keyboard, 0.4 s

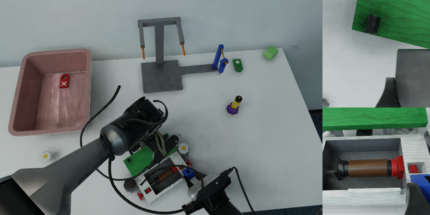R 86 660 114, -47 54 70, 83 0 55, 25. L -58 632 231, -11 97 20, -70 7 -71, 53. Camera 703, 0 89 45, 100 0 0

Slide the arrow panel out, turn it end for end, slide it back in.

R> w1 x25 L> d7 f2 w1 k1 e6 j1 x11
